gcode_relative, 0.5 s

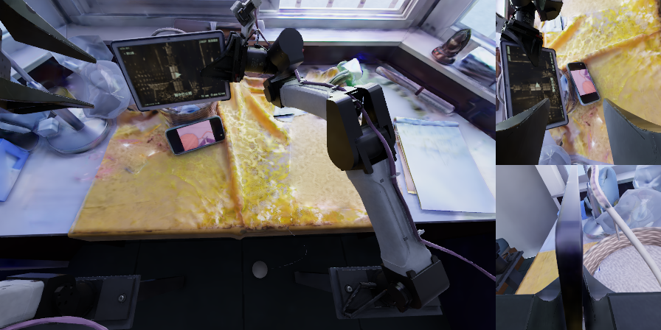R 485 70 199, -8 98 20, 91 16 -39, 10. L 276 191 353, 19 -84 -51, -90 7 -44, 59. Camera 49 -12 549, 45 -3 -89, -3 -100 2

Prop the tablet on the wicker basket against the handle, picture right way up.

T1 G91 G1 X-1.9 Y-0.3 Z-1.2 A-0.7 B2.2 C-0.1 S0.0
T2 G91 G1 X0.0 Y0.0 Z0.0 A0.0 B0.0 C0.0 S60.3
